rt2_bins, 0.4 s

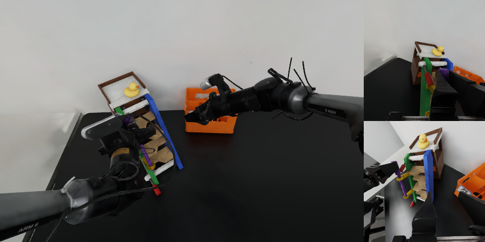R 428 17 197, 24 80 -54, 79 -49 -37, 59. L 365 196 235, 95 17 -26, 23 -94 24, 18. Camera 27 36 628, 65 3 -76, -1 -100 -4

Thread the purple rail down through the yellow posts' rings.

0 128 128 128 128 128 128 101 126 127 125 128 128 128 242
